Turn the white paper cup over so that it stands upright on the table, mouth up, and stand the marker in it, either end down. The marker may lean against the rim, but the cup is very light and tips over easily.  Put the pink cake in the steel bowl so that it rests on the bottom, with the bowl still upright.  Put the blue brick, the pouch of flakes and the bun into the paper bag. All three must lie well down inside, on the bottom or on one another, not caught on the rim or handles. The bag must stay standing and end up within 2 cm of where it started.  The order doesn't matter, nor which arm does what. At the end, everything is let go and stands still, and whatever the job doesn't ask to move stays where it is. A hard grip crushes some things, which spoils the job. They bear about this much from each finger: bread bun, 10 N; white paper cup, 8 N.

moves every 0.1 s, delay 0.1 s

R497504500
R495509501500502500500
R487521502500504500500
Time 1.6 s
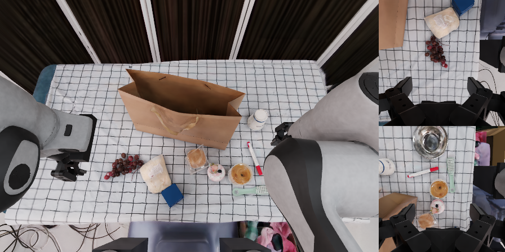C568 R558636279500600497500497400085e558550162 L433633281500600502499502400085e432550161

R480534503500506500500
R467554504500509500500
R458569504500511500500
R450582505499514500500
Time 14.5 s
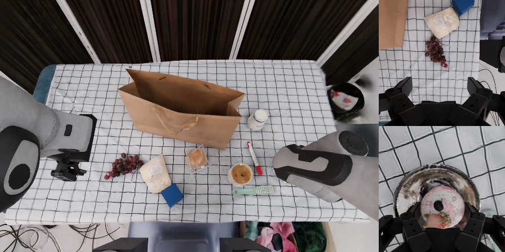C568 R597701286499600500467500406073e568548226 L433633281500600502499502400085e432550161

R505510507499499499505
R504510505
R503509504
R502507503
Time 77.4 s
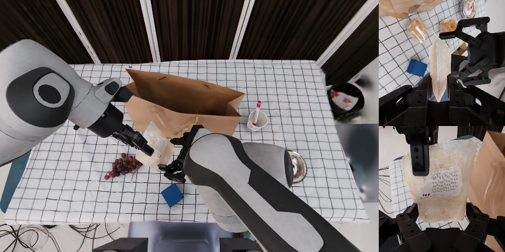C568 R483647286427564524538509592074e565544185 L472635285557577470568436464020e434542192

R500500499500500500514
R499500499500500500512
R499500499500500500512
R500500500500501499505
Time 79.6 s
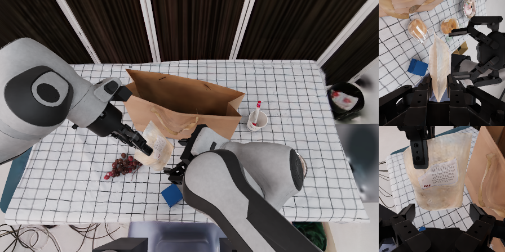C568 R488646282436573523545512588085e567546176 L471633286556578471568437462020e434542193

R506549463485517475500 L496475532500495504490
R501562462482519471500 L498471547499492507490
R499570464480521469500 L501470559499490508490
R497572468479521470500 L505472574499488510490
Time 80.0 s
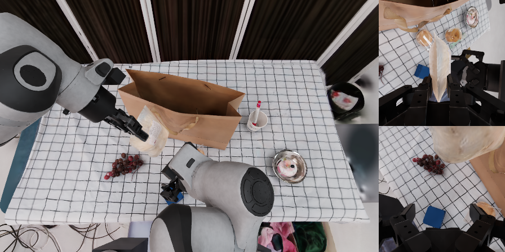C568 R488659270464591521564508576085e559547171 L469624297553582478573443464020e434542196

R495572471478520472500 L510475584499487511490
R492562477479516478500 L513481585499488510490
R490551482480514484500 L515486582499488510490
R490536488483510490500 L514490571499490508490
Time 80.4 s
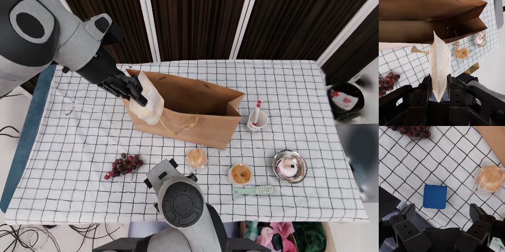C568 R488677262494599513579497562085e545546177 L469616318546588487583452471020e434543207

R492527490485507494500 L513492561499491507490
R494517493489504497500 L512495545499493505490
R497511494491502498500 L512497533498494503490
R499507494493501499500 L512499520498496502490
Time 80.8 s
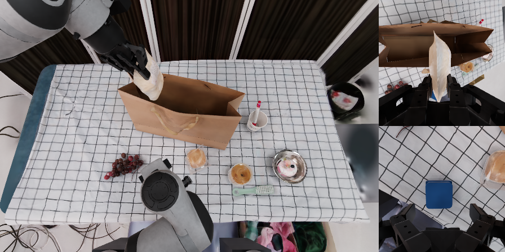C568 R486682261499600505582497557085e541545187 L469613332542590491587457476020e434545218

R500506495494501499500 L511501512498497501490
R501505495494501499500 L511502507498497501490
R501505495494501499500 L510502505498498501490
R500505496495500499500 L510503504498498501490
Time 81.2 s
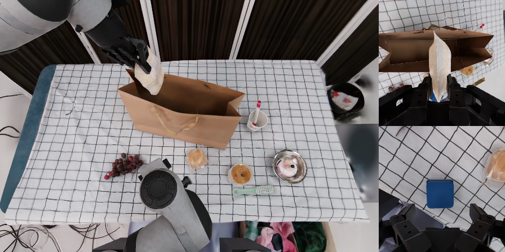C568 R486683260501600503582498557085e540544188 L470612334541591491588458476020e434545221

R499504498496500500500 L510503504498498500490
R498503499 L509503504
R499502499 L506503504
L503502503
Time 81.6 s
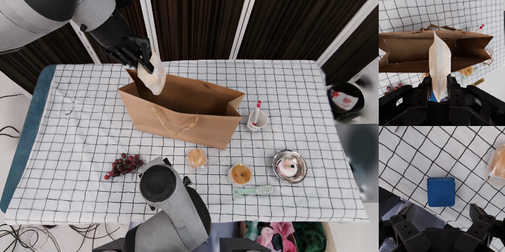C568 R486684260500600500583500556085e540544191 L472613335541591490588458478020e434546221

L501500502
hold
R502499501
R502499500
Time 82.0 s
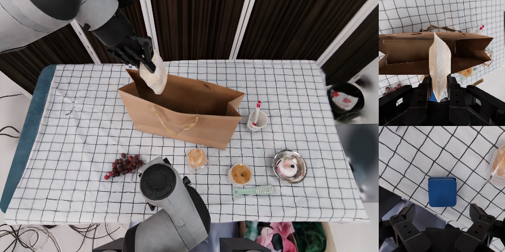C568 R486684259500600499583500556085e540544192 L472613336541591490588458479020e434546223

R501499500e498501492
R501499500
R502498501
R502498501
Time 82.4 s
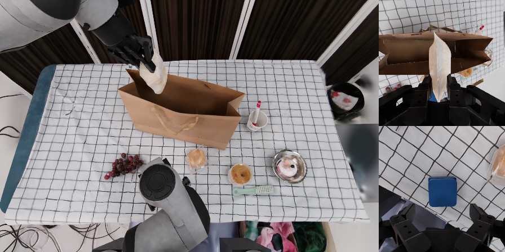C568 R486684259501600499582500557085e540544192 L472613336541591490588458479020e434546223

R501497502
R501497501
R501497501
R501498500
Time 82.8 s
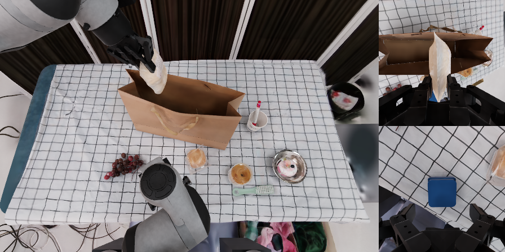C568 R486684260500600499582500557085e540544191 L472613336541591490588458479020e434546223

R501498500
hold
hold
R501501499
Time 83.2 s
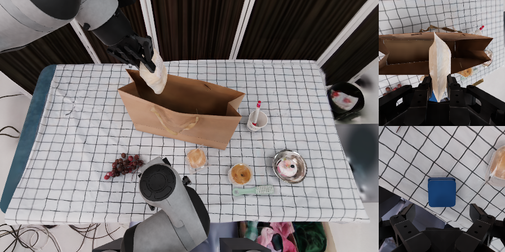C568 R486683260501600500582499557085e539544190 L472613336541591490588458479020e434546223

R501502499
R501502499
R501502499
R501502499 L501504498
L503508498
L508520497
L514529497500499500490
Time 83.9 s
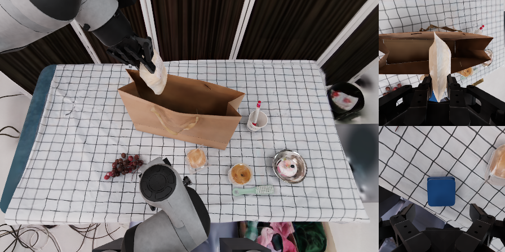C568 R486684259501600500582499557085e539544189 L472614335541591490588458479020e434546222

L520539496
L524544496
L522538497
L522538498
